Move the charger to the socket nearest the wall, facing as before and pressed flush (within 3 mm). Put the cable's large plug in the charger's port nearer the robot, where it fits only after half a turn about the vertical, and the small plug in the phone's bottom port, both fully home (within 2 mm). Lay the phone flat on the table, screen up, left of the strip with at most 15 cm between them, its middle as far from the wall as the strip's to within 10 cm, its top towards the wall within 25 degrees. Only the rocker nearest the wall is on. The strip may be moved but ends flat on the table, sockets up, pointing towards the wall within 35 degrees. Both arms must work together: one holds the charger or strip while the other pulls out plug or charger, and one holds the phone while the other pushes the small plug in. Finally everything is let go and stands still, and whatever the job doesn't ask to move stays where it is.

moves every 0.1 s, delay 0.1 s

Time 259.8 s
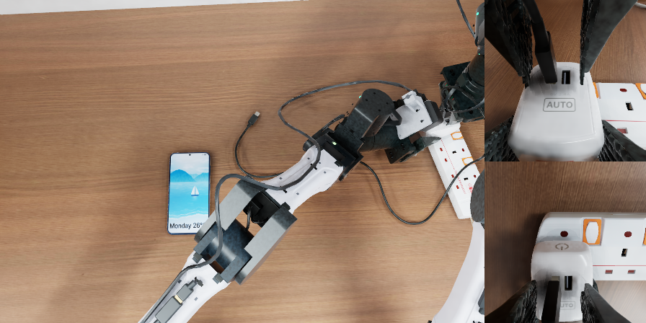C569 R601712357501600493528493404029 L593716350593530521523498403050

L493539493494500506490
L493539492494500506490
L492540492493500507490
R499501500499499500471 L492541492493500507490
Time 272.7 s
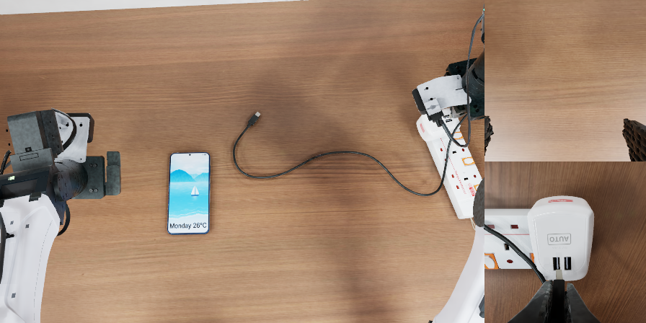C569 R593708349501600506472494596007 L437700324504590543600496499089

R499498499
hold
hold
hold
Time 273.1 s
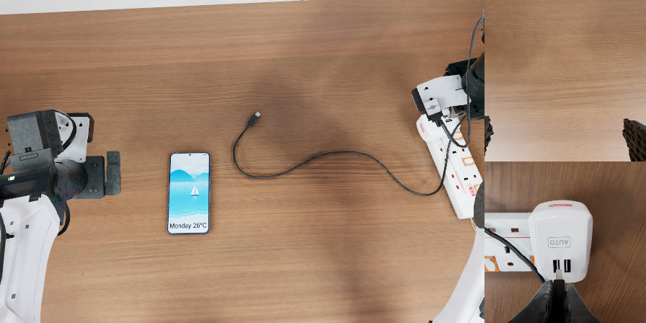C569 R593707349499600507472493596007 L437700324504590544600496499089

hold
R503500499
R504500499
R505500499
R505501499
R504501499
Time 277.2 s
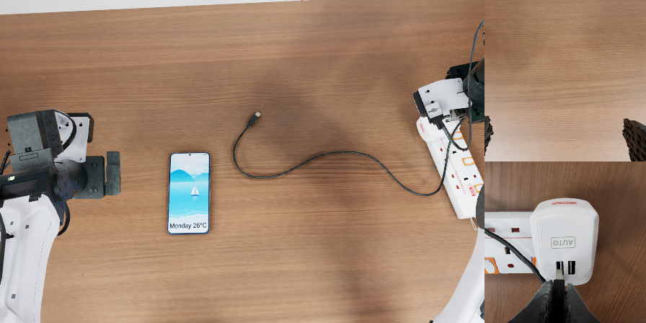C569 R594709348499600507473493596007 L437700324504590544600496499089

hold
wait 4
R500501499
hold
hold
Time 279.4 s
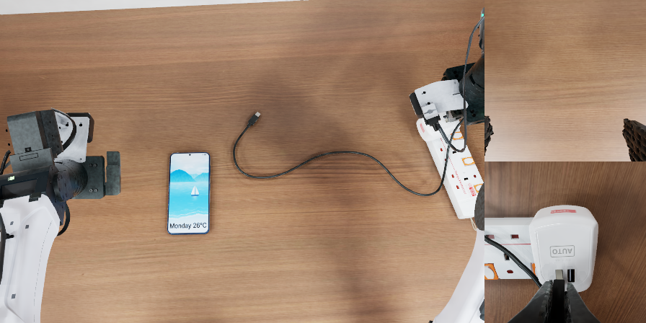C569 R592710348499600507473493596007 L437700324504590544600496499089

R500503499
R500508498
R500512497498500501494
R499517494495500501494
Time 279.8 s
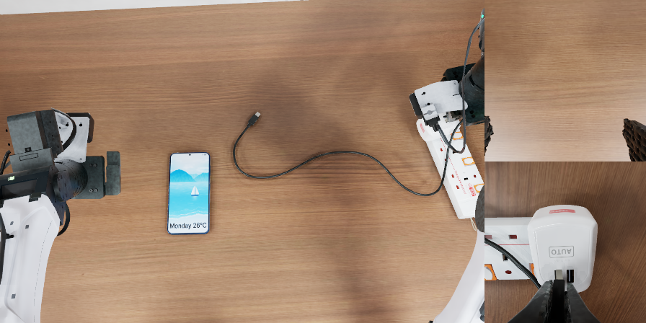C569 R592710348499600508473492596007 L437700324504590544600496499089

R499520492494500501494
R499523491493500502494
R498525491492500502494
R498526490491500502494
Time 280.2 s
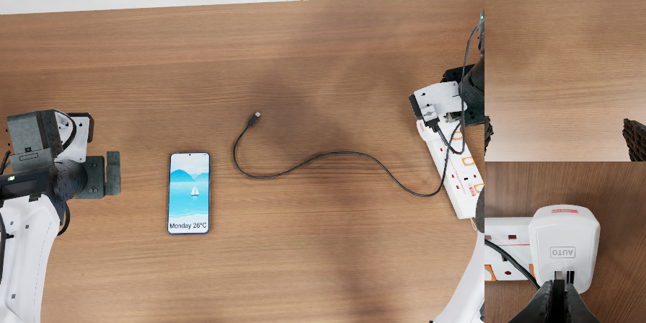C569 R593710348500600509473492596007 L437700324504590544600496499089

R498529489491500502494
R498532489490500503494
R497533487489500503494
R497530489490500503494
R498528489491500503494
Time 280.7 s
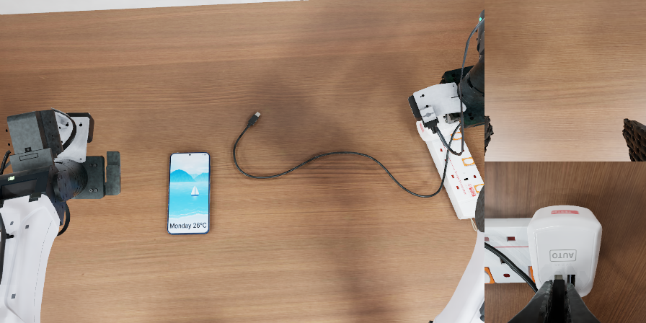C569 R593712348500600508473492596007 L437700324504590544600496499089

R498528489491500503494
R498528489491500503494
R497528489491500503494
R497528489491500503494
R498528489491500503494
R498528489491500503494
R498521492493500502540
R499514494495500501540
R500506499498500501540
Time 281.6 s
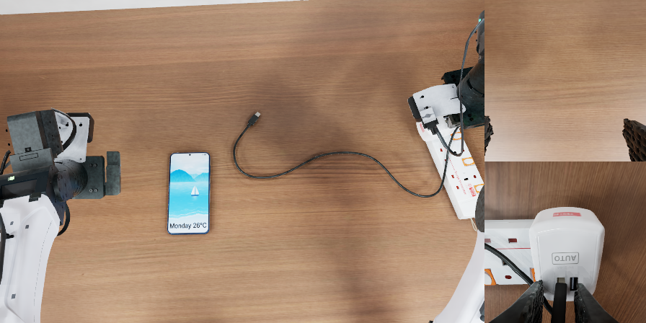C569 R592712347500600507473493596033 L437700324504590544600496499089

R501498503501500500540
R501498503501500500536
R501498502501500500517
R497491500500501500500
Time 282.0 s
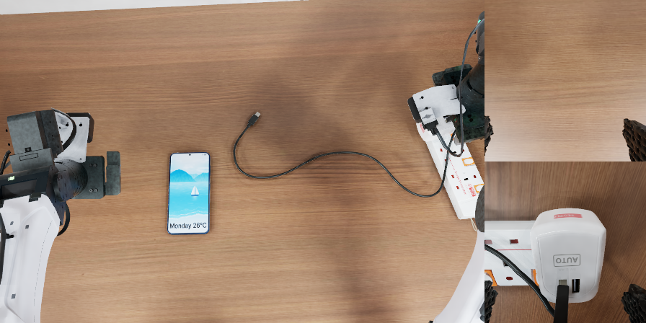C569 R592712347499600507473493596087 L437700324504590544600496499089

R494484497499503500500
R486469495499506500500
R481456495500510500500
R477453494503516499500
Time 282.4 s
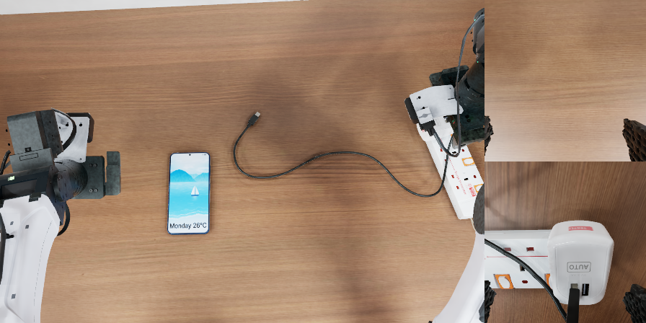C569 R589708344499600502476498597089 L437700324504590544600496499089

R474457493505521499500
R473467489504525500500
R473476486502527500500
R473485483501529502460
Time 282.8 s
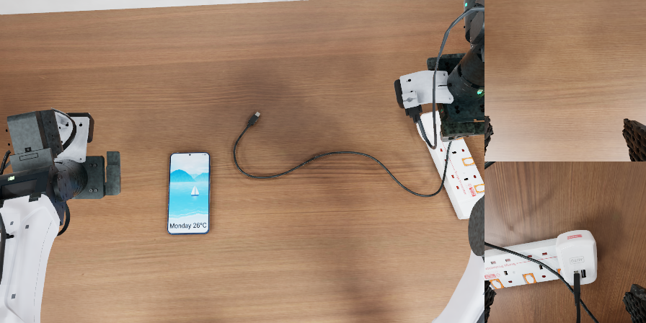C569 R579693342501600508493492599089 L437700324504590544600496499089

R472490484500530503460
R472495490501529505461
R471499495503529507481
R469504500504528509491
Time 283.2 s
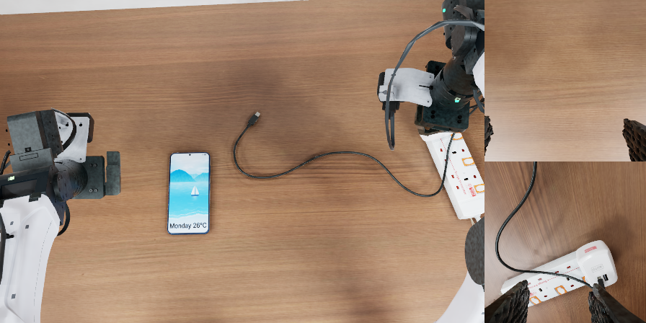C569 R569689339501599511519489598035 L437700324504590544600496499089

R468506502504528510500
R467507503504528511500
R468507502503528512500
R469506502503528512500
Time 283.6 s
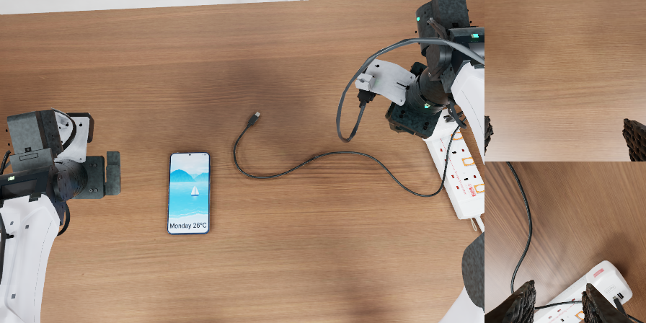C569 R559690342496598519544484589031 L437700324504590544600496499089

R469506502503528512500
R469506502503528511500
R469507502503528511500
R470507503503528511500
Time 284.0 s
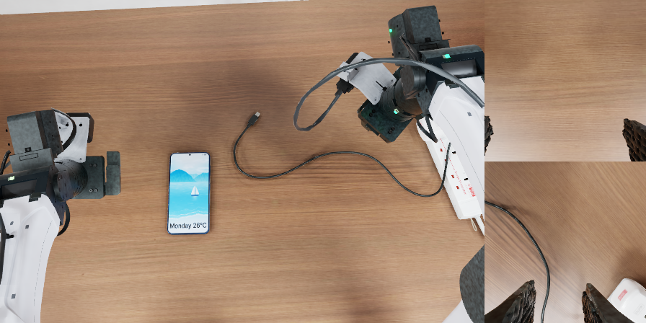C569 R548691345492596528566484574031 L437700324504590544600496499089

R472507502503528511500
R473507503503528510500
R474507503503529509500
R476510504505529507500
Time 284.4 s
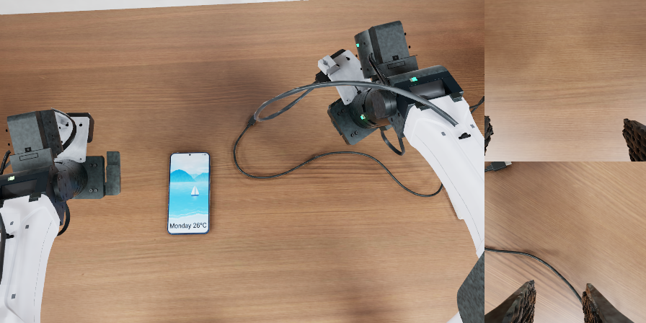C569 R537691347487592537583489555031 L437700324504590544600496499089

R479513504506529505500
R482517504508529502500
R483519505509529499500
R484520506510530497500
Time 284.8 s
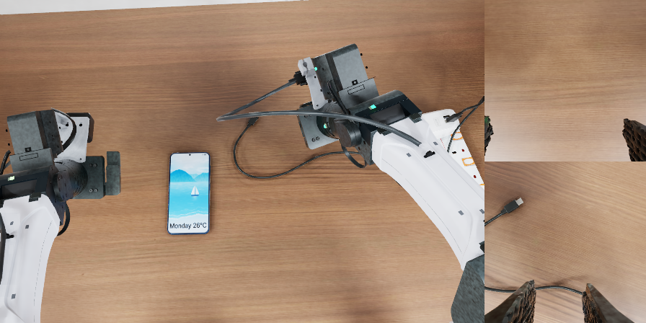C569 R526694349490587548594492533031 L437700324504590544600496499089

R485522508511531496500
R488528509511531495500
R490534508510531494500
R491533508510531494500
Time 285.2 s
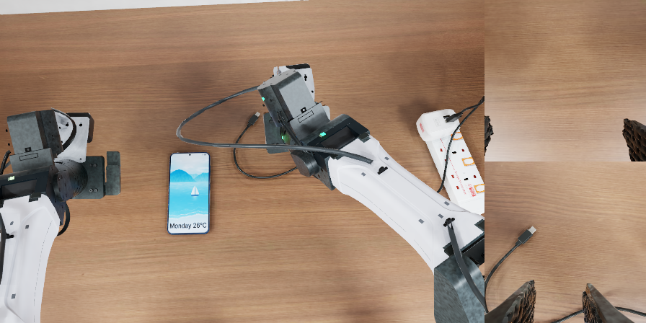C569 R517697351502580560599490509031 L437700324504590544600496499089

R489529510512531494500
R486522514515531495500
R484516516518530496500
R485515515518529496500
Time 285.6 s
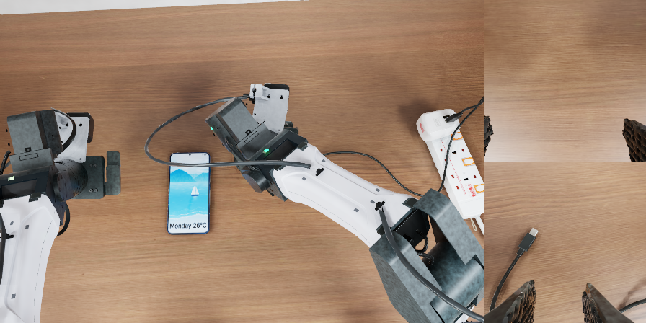C569 R511706351521575563598486484031 L437700324504590544600496499089

R487514514517527496500
R491511513516523497500
R492508513515519498500
R494507512513517498500
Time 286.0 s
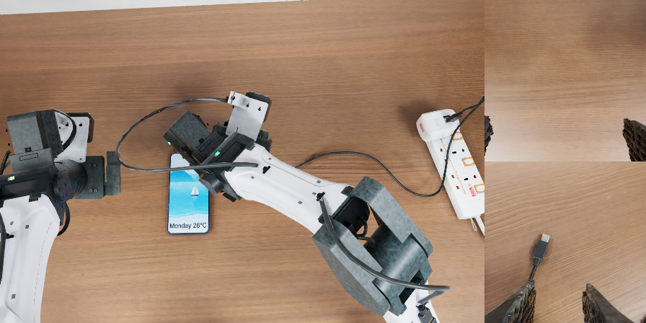C569 R506710352537567565591487461031 L437700324504590544600496499089

R494508510512514497500
R495510509511512497500
R496510508509510496500
R499508507507508496500
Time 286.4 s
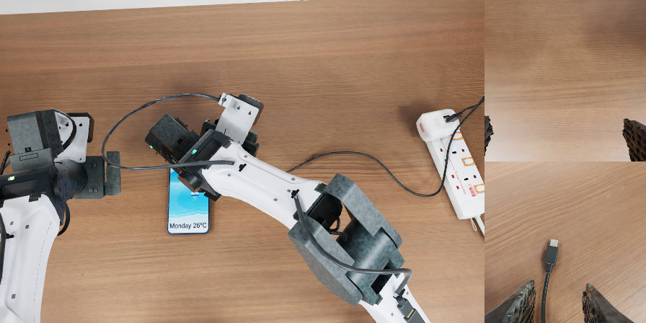C569 R503710354544562565586491450031 L437700324504590544600496499089

R498508507507507497500
R497509507507507496500
R496511507507507496500
R498511506506505496500
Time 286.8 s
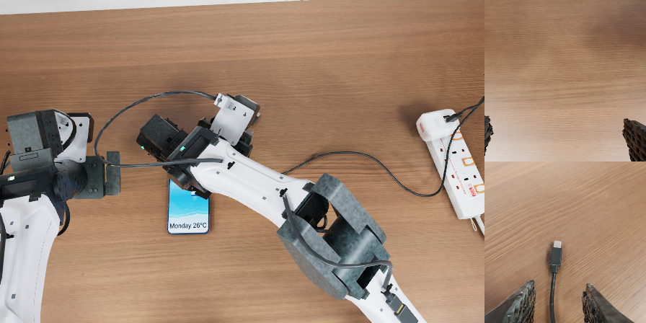C569 R502711354548559564583493444031 L437700324504590544600496499089

R501510505505503496500
R503507505504502495500
R503507505503502495500
R503507504502501495500
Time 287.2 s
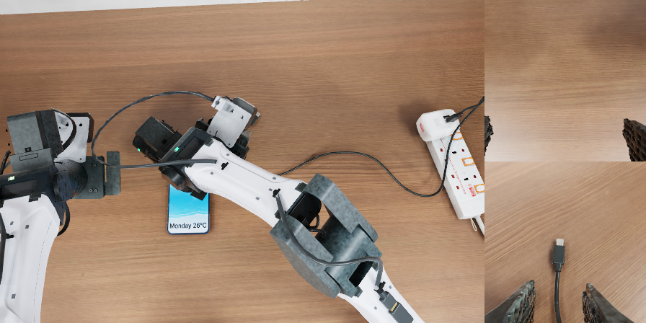C569 R502711354550558564581495442031 L437700324504590544600496499089

R503507505502501495500
R503508504502501494500
R503508504502501494500
R503508504502501494500
R503508504502501495500
R503508504502501494500
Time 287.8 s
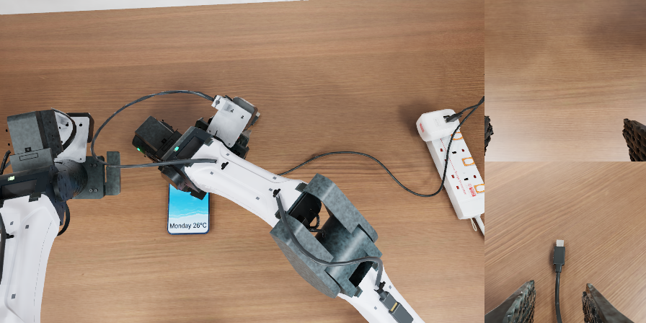C569 R502711354550558564581495441031 L437700324504590544600496499089

R503509504502501494500
R502509505502501494500
R502509505502500495500
R502509504502500495500
R504509503501500494500
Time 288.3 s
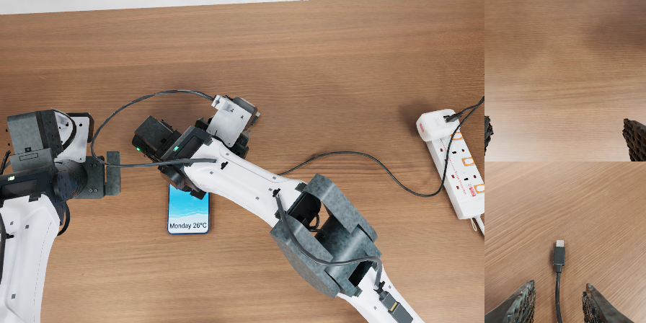C569 R502711354550558564581496441031 L437700324504590544600496499089

R505509503501500493500
R504509503501500493500
R504509503501500493500
R504509503501500493500
R504509503501500494500
R504509503501500494500
R504509503501500494500
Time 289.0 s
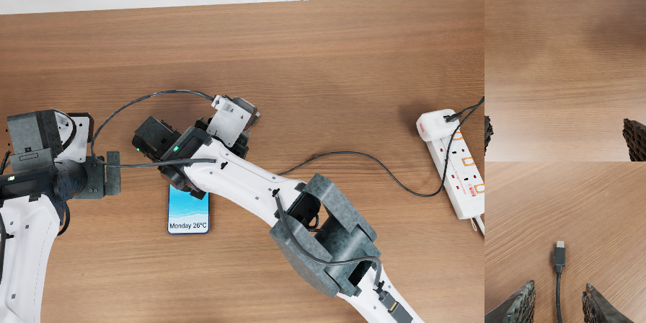C569 R502711355550558565581496441031 L437700324504590544600496499089

R503508502501500495500
R503509502501500495500
R503509502500500495500
R504511505500501495500
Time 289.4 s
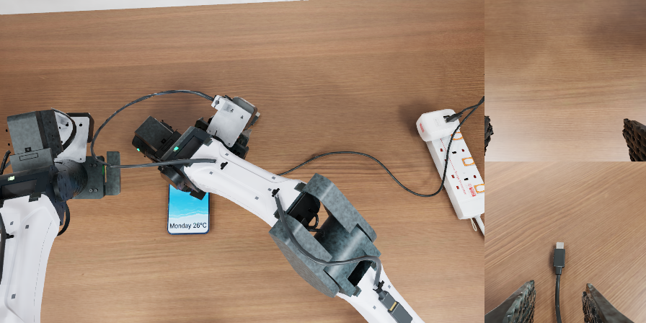C569 R502711355551557565581495441031 L437700324504590544600496499089

R505512507500502495500
R508516514501504496500
R513517520501505496500
R511514517501504497500
